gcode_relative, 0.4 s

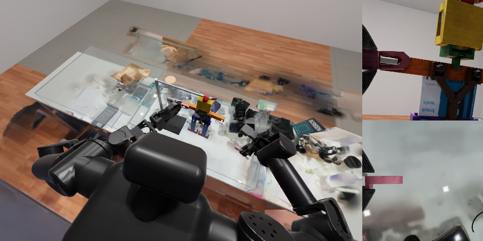R 445 -277 20, 6 21 -98, 96 -28 0, 20. L 443 142 248, 92 -39 5, 0 -13 -99, 24. Camera 22 -66 894, 46 21 -86, 41 -91 0

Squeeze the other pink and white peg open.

T1 G91 G1 X0.0 Y0.0 Z0.0 A0.0 B0.0 C0.0 S0.0
T2 G91 G1 X-0.5 Y-3.0 Z-15.1 A-24.5 B1.0 C-0.3 S0.0
